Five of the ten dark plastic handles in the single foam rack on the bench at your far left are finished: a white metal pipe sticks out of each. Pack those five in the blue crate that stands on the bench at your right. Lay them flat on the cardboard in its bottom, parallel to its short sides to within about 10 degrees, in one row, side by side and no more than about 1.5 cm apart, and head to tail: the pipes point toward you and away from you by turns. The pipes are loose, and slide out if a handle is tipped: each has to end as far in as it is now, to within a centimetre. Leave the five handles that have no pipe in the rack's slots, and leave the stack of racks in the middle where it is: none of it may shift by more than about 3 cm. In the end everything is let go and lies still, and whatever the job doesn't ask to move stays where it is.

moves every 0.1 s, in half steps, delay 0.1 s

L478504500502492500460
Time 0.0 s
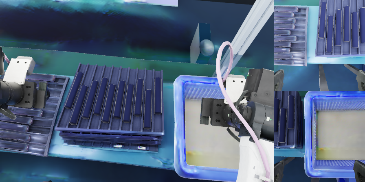C563 R559651311502588547600502493090 L427652323507590544600497491090

L458510501502484500460
L436524501504474500463
L426532502508470501484
L426534504510470501491
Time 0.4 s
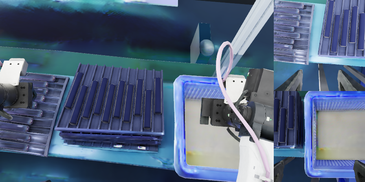C563 R559651311502588547600502493090 L421656323503590543600496500039

L426534506512468503500
L429536510514468505500
L431540512514466505500
L429542512515466507500
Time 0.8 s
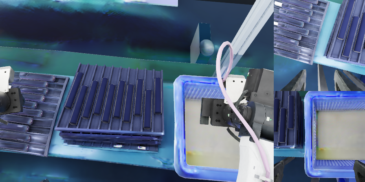C563 R559651311502588547600502493090 L409666322496590543598496518034

L427542514517464507500
L427542514517464509500
L429544512517462509500
L429544514517462511500
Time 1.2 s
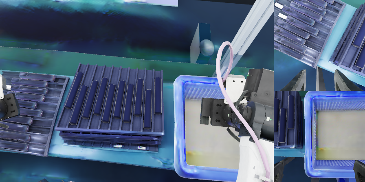C563 R559651311502588547600502493090 L399677323487589544594496535034

L429544514515460511500
L427546514515460511500
L425550514515460511500
L425556512513460509500
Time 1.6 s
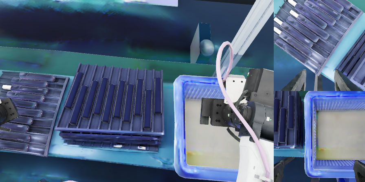C563 R559651311502588547600502493090 L391687323477587543586497551034

L427558512511460509500
L427556514513458511500
L429556512513458513500
L429558510511458513500
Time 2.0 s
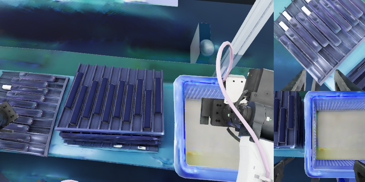C563 R559651311502588547600502493090 L383700323468586539576498565034

L427558510511458513500
L427556510511458513500
L428558508511456513500
L428560506511456515500
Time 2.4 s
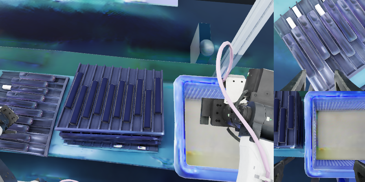C563 R559651311502588547600502493090 L375712324460585533563500578034

L430560506511456515500
L432562504511456515500
L434562501511456515500
L436560501509456515500
